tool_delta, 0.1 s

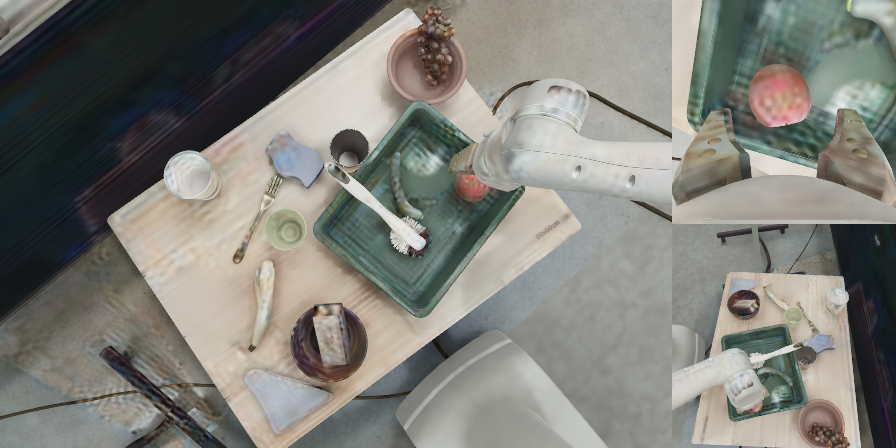R 261 795 164, 1 100 1, -95 0 33, 88. Camera 888, -1 100 9, 100 1 0

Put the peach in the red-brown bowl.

R505495503500501501501
